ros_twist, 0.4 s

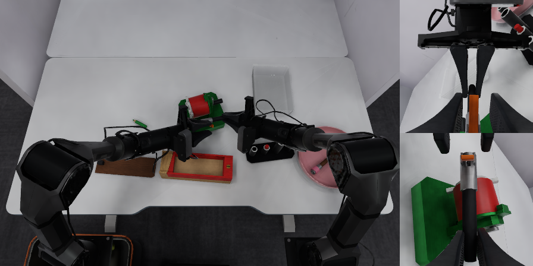R 389 -84 112, 46 80 -38, 61 2 79, 11. L 335 -21 150, 37 -88 -29, -62 -1 -79, 24. Camera -4 -4 876, 41 0 -91, 0 -100 0

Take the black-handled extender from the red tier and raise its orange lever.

right_twist: {linear: {x: 0.000, y: 0.000, z: -0.002}, angular: {x: 0.00, y: 0.00, z: 0.00}}
right_gripper: {position: 0.000}
left_twist: {linear: {x: -0.006, y: 0.016, z: 0.004}, angular: {x: 0.00, y: 0.00, z: 0.00}}
left_gripper: {position: 0.025}
